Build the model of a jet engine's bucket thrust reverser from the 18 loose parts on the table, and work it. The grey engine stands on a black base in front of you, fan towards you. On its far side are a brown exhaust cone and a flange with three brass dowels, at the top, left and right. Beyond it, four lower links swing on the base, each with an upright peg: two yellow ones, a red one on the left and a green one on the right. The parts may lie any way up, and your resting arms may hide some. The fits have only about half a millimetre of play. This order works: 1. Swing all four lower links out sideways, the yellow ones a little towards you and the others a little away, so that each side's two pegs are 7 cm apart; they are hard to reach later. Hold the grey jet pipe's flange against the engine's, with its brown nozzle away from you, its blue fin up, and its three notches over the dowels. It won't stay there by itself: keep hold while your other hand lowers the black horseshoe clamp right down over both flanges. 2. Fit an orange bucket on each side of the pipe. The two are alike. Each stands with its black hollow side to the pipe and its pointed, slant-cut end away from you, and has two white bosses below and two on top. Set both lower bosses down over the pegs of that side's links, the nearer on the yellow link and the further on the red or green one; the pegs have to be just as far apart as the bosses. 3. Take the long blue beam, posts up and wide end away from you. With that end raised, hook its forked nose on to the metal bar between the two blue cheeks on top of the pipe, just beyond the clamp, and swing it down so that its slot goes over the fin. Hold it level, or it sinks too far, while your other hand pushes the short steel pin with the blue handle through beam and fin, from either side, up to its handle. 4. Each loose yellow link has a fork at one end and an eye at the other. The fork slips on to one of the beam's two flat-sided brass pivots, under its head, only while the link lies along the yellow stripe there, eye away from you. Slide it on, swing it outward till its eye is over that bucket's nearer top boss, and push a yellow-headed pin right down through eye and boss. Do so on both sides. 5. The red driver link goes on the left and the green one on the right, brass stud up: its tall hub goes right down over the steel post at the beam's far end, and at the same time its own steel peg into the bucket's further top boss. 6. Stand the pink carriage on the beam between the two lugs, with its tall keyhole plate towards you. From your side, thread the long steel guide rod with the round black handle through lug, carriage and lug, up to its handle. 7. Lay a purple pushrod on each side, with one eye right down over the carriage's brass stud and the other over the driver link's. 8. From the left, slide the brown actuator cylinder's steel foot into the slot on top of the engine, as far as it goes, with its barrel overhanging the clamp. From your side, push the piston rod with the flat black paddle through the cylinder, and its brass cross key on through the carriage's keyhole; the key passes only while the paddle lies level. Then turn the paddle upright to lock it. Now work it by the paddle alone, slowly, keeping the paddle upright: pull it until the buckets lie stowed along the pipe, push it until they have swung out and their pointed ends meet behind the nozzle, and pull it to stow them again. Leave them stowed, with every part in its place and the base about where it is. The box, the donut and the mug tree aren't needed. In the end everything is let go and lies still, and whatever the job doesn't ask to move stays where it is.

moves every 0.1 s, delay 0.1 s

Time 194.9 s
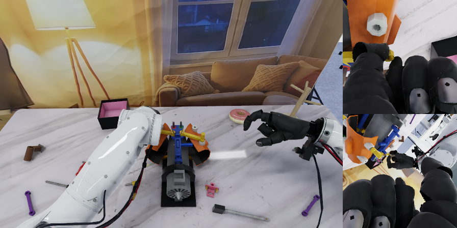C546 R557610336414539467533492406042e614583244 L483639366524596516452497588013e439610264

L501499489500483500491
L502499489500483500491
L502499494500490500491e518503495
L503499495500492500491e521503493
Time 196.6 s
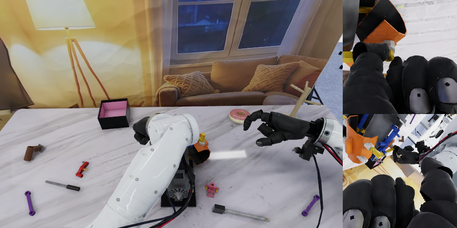C546 R558611336414540468532492406042e614583243 L483639357513596525416497554013e462611257

R529504508498513493500 L500499500500500500512
R532508508497514492500 L499499499e508501493
R522506504498509495500 Le509501492
R522507504498510494500 L500502496
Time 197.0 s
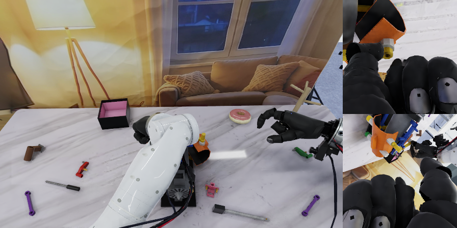C546 R570612340414548482513487402041e618577238 L483638357513596525416497555025e463611256

R528509507497514492500 L498501496
R524507505498510494500e505492490 L499500497
R522509504498509494500e503494491 L498497497
R528512507497514493500 L498494497
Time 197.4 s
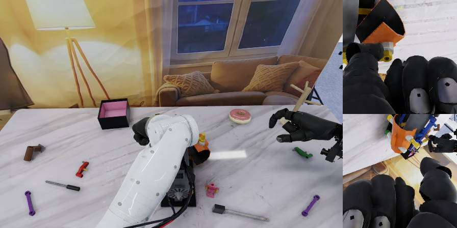C546 R578615342416554493498484401041e620573234 L483638356514596525416498554025e464612255

R523509505498511495500 L499495499
R522510504498510494500 L499493498
R528513507497513492500 L498490497e505500496
R521509505497509494500 L499491498e505500496
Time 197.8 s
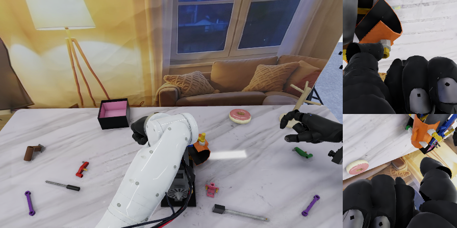C546 R589619345421562506478482404041e622570232 L482635355513596525416497554025e464612255

R520510505498510495500 L499489496
R527513507498514493500 L498483495
R521512504498510494500 L499486497
R520513504497509494500 L495496493499505500500
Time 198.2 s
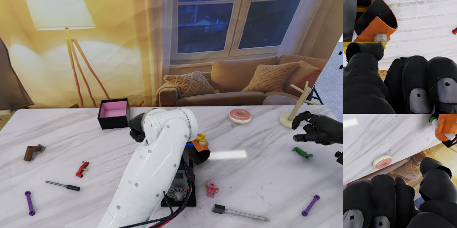C546 R599623348429568517461482410041e623567230 L482630354513596525416497554025e465612254

R526516507497513493500 L491504488498509502500
R519512505498510495500 L490506490498506502500
R519513505498510495500 L489511487497509503500
R525518507497514492500 L486515482495514504500
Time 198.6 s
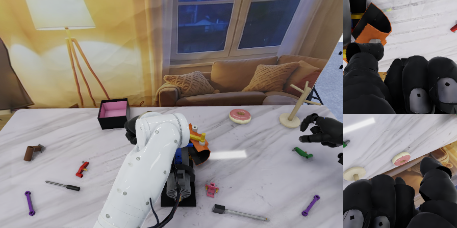C546 R608628350439575525446483417041e622568230 L479631350514597521422498563025e461614250

R518514505498510494500 L486514485496510504500
R517514506499510495500 L488515486497510503500e489508481
R525519508498514493500 L488520484496515504500e486509477
R518515505498510495500 L488518486496510503500
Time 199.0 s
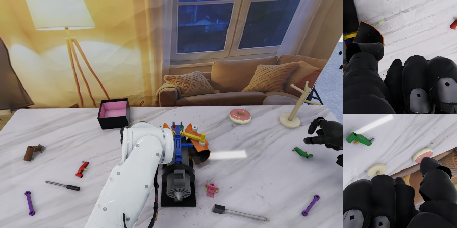C546 R619636353454582533429488431041e621572232 L474638343512599512438498578025e454618243

R516515506498510495500 L488519488496510503500
R523520508498514493500 L489523487495514504500
R515517506499510496500 L487519489496510504500
R515518506499510495500 L490520490496511503500
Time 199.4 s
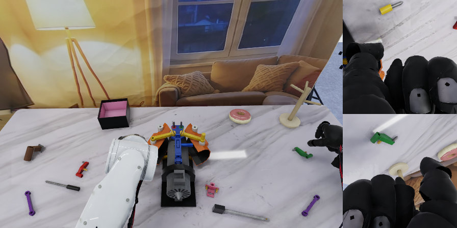C546 R625643355465586537419492442041e618579235 L470646339508600504451501587025e447621238

R521523507498514492500 L491525490495514504500
R513520505498511495500 L490522491496510504500
R509518505499507497500 L493519493497508503500
R513519505499506497500 L495518495497509502500
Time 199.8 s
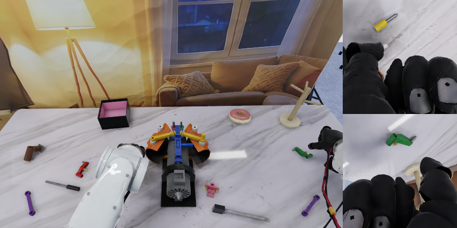C546 R631650357477589539411497454041e614584239 L468653336505600499464503593025e441621235

R511521503498506498500 L494519495496508503500
R510516503499505498500 L494515496497506503500
R506513503500503498500 L497513497499503501500
R504512501 L498511497
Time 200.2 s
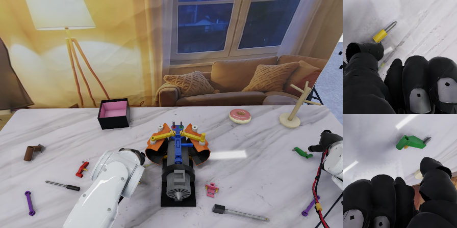C546 R636657358483591539408500461041e611589243 L467659335502600495473506596025e438621234

R502510501 L499510497
R502508500 L499509498
R501507501 L499508498
R501508501 L499508498
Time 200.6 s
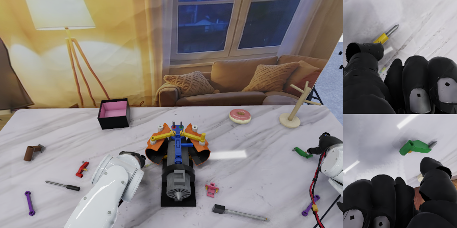C546 R637661358484591539408500461041e609591245 L466663334502600495473506596025e437621233

R502508501 L499508499
R502506500 L499507499
R501502500 L499504499
L499502499
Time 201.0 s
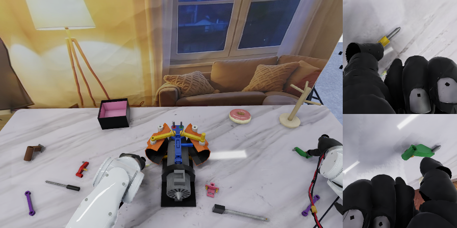C546 R637663358484591539408500462040e607592246 L466665334502600495474506596025e437621232

L500501499
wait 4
R497506500 L500506499500502500500
R495512499 L501511499500503500500
R495517499 L501516498
R497517498499499500500 L501515498
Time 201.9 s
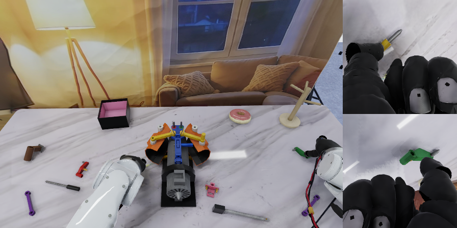C546 R636666359484591539408501461040e606593246 L466668334502600495476505597025e436621232

R498514499 L500512498
R500510499 L500509499
R500508500 L501508499
R501508500 L501508499
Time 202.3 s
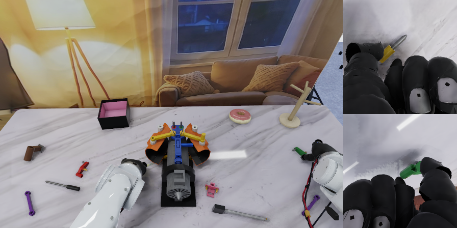C546 R635671358484591538408500460040e604595248 L466673333502600495476506597025e436621231

R501505500 L501505500
R500501501500501500489 L503504501500501500491
R499499504500500500489 L505503502500501500491
R498499504 L505502502
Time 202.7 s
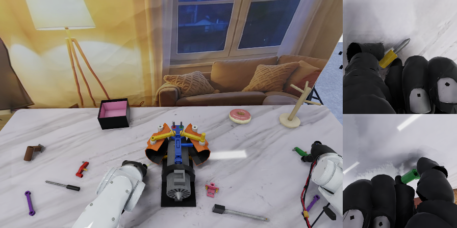C546 R635672359484591538408500461031e603596249 L467675333501600494477506597021e436621231

R499499502500500500473 L504501502500500499484
R500500501500501500472 L504501501500500499483
R499501500499500500483 L503500501500500499493
R499501500499500501483 L502500500500500500493
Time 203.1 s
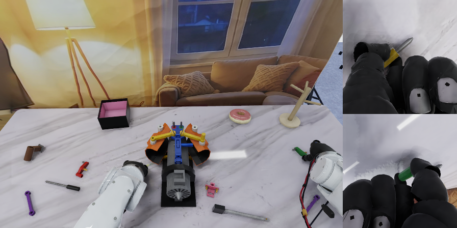C546 R635672360484591539408501461021e602596250 L467675333502600494477506597011e437621232

R500500499500500501483 L502500500500500500493
L502500500
L502500500
hold
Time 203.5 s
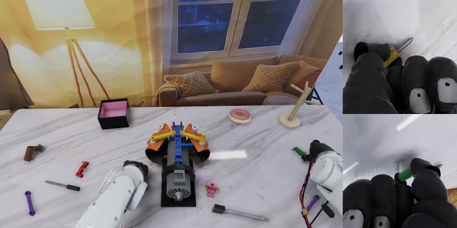C546 R635672360484591538408500461021e603595249 L468675333501600494477506597011e437621231

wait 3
R500487500 L500486500
R500473500 L500472500
R495464500502493503490 L501465504506503494493
R488463498503487506490 L501467506511505489493
R487464494503485507490 L497471505513505487493
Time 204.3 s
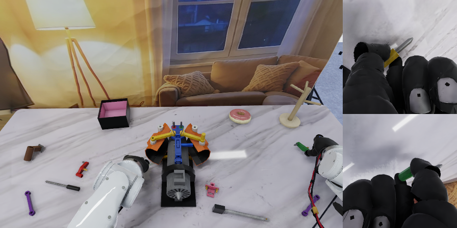C546 R632660359475589538412496453021e610590244 L470664334510599501481501598011e435621229

R484465494503484508490 L498472504513506487493
R481467493502483508490 L497474504511505486493
R480468492503484508490 L498476505509503485493
R478470492503484508490 L497477506508503484493
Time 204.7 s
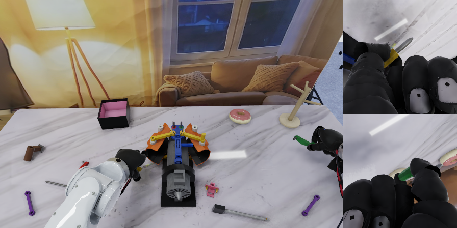C546 R625648357458584534425489435021e616582238 L471654336530595513488490599011e430621223

R476473491503484508490 L498478506508503484493
R475473491503484508490 L497479507507500484493
R474475490503484508490 L500480507506498483493
R474477491503485508490 L501481508505497482493
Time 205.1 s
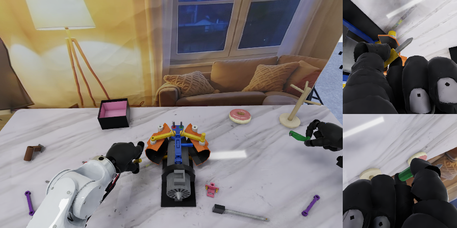C546 R613635353438575524447483417021e620575234 L472644339555580522486482597011e429620219

R474479491502485508490 L502483507504497482493
R483486495501490505490 L499490505502498489493
R484486496502491504490 L500491505501497490493
R477482493503488507490 L502486507502495486493
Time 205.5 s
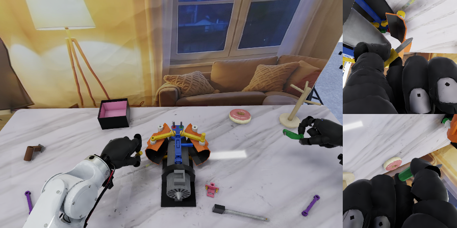C546 R604629350429569515462481409021e620573234 L473639341568568526480482596011e431621218

R482486496503491505490 L502489506501496489493
R482487496503491505490 L501492506501496489493
R474485493503487507490 L502488508501494485493
R481488496502491505490 L501491506501496489493
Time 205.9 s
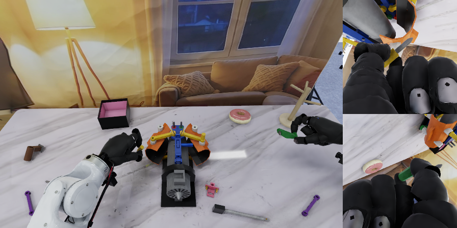C546 R595624347422562505479482404021e620574235 L475634344578554532472485595011e436621218

R481489497502491505490 L502491506500495489493
R474486493502487508490 L503488508500493486493
R480489496502491506490 L503491506500495490493
R480491496503491505490 L502492506500495489493
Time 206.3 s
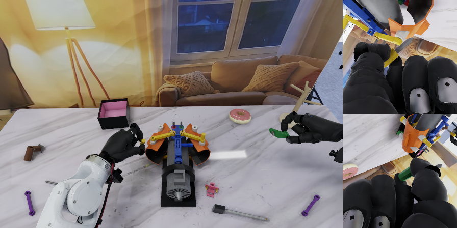C546 R585618344416554493497483401021e618577237 L477630346584538538462492592011e443622218

R473489492503487507490e491515510 L502490508500493485493
R479492496502490506490e492514508 L502493506500495490493
R480491498502491506490 L503492508499495490493
R473489494503488507490 L504488512499493486493
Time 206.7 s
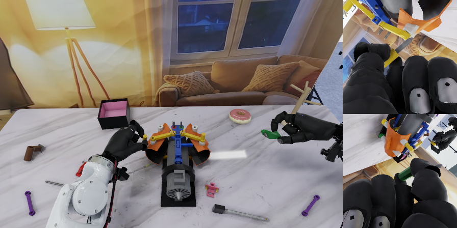C546 R576615341414547481514486402021e616581241 L478627349586524544455500589011e449621218

R477493495502491505490 L504490509500494489493
R481495496501493504490 L506493511500496494493
R481495495502492505490 L508493515500497495494
R480495495502492505490e489514508 L509492516501497495494e501501513
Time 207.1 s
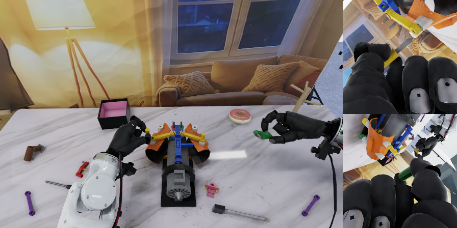C546 R567612338414542471528491405021e613584244 L481624354586514550449507586011e454621220

R485497497501495503490e490513505 L507493512501498496494e496501510
R488496499 L504500506
R490498498 L500503502
R490498497 L498505500
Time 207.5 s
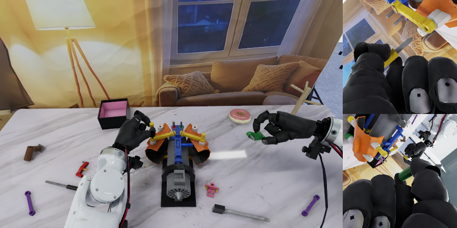C546 R562611337414540467533493406021e611588245 L484623357585510551448508585011e455621223

R492499498 L498504500
R493499498e496507497 L498504500
R493499498e495509496 L498504500e491501500
R492498498 L497504501e490501500
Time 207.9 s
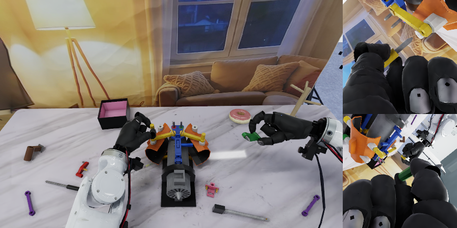C546 R559611336414540467533493406021e611589243 L484625357585509551448509585011e454621223

R495499498 L498503500
R498500499
hold
hold
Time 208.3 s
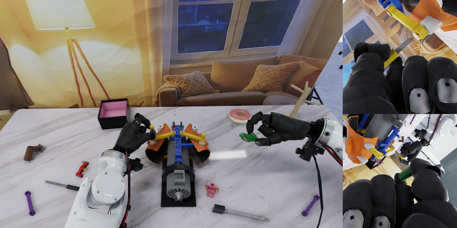C546 R558611336414540467533493406021e610590243 L483625357585510551448508585011e452621224

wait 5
L500501501
L500502502500500501494
L500505501
L500507501
L501510500
L501510500
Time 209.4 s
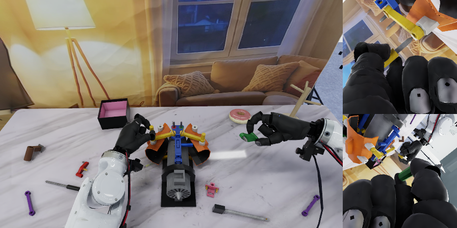C546 R558611336414540467533493406021e610590243 L483627357585511551448508585011e452621224

L500511499
L500510499
L500507499
L500507499
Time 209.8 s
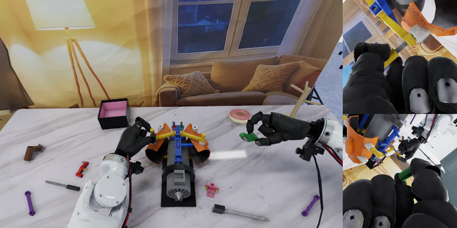C546 R558611336414540467533493406021e610590243 L483631357585511551448507585011e452621224

L499508499
L499509500
L499509500
L500509500
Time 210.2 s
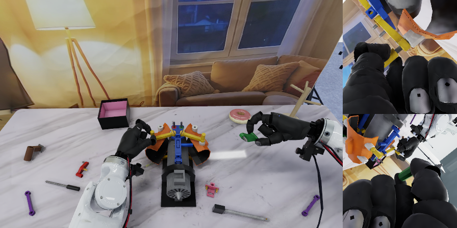C546 R558611336414540467533493406021e610590243 L483633357585511551448508585011e451621224

L500506500
L500502500
hold
hold
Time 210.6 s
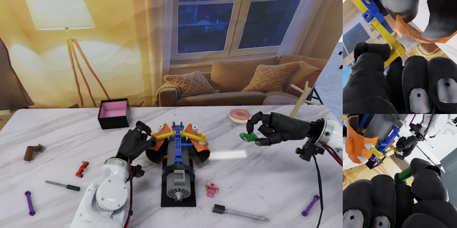C546 R558611336414540467533493406021e610590243 L483635356585511551448508585011e451621224

hold
R495494500497498503490 L499501500499500501518
R490488499493496507490 L499501500499500500518
R484484498491493510490 L499501500500500500511
R480484497490492511490 L500502499
R477484497489492512490 L499504499
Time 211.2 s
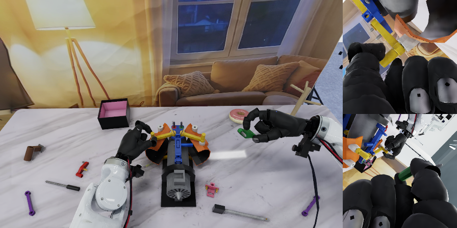C546 R553606335413526458540487409021e608591246 L483635356585511551448508585022e451621224

R475485496488491513490 L499505498
R474487496488491513490 L496502497
R473488496488491512490 L494498496
R473488496488491512490 L491495495
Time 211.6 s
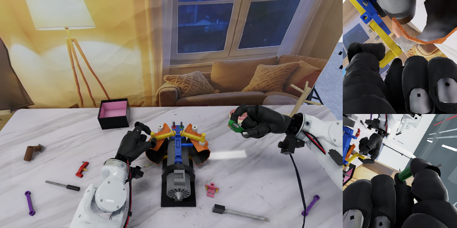C546 R543600333416501445554481418021e603594251 L482635356585511551448507585022e451621223

R473489495488492513490 L489494494
R472490495488492513490e480515507 L485492492
R472491494488491513490 L482489490
R472491495488491514490 L488483492501503501500
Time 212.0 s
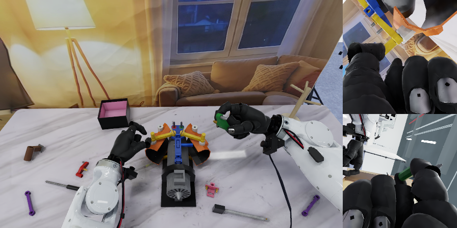C546 R532595331425476438567478429021e596599255 L478632353585511551448508585022e449622221

R472492495488492513490 L496479495503508501500
R472493494488492513490 L499471496505512501500
R472493494488491513490 L498465496506514502500
R482498495493494508490 L498475498504509501500
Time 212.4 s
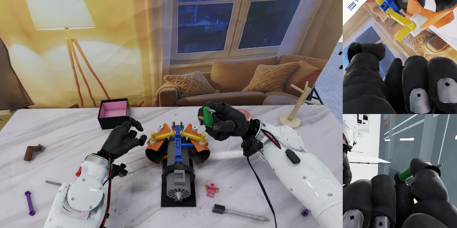C546 R520590330442448437579482442021e587604257 L476621350592510537462503593022e442622222

R482498495493495507490 L498476497504509501500
R479495496490494510490 L500470493505513501500
R481497495493494508490 L497474496505509502500
R481498495493494508490 L498475495505510502500
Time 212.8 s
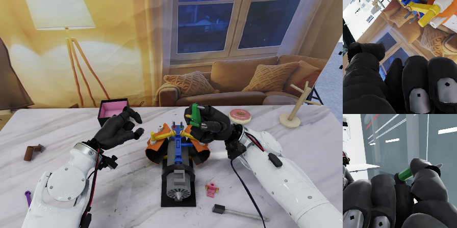C546 R514589328452437439585485449021e581607257 L476612348596509526474497597022e436622225

R478496496490493511490 L500470491505514501500
R481498495492494508490 L497475495504509502500
R482499496493495507490 L498475494505510502500
R480497496491494510490 L500470489505514501500
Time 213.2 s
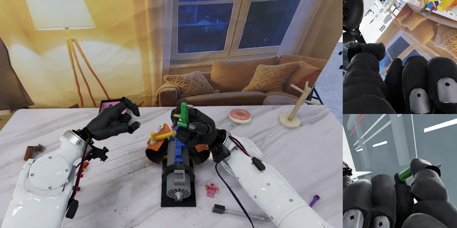C546 R507588327465426443590490457021e574610258 L476602345599509511490491599022e430621230

R482499495493495507490 L498477494504509502500
R482500495496497503490 L499477492505509502500
R478498496498499502490 L501471486505514501500
R481498495 L500477491504510501500
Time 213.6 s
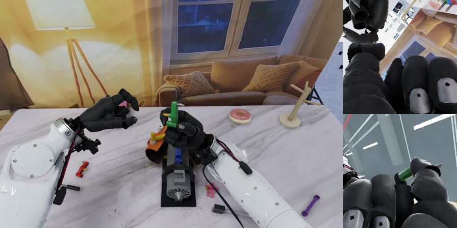C546 R498587326474418448593495463021e568612257 L476590340599510491510484598022e423618237

R492499497 L501479490505509502500
L503476483505513502500
L502480488504510501500
L506486489503506501500
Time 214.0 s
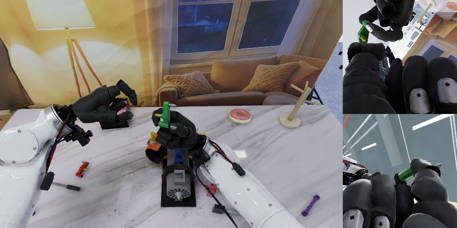C546 R496586325475418448593495463021e566613257 L476582335597513478524478595022e419616242

L511490486501505501500
L511490485501504501500
L509492487501503500500
L505497492
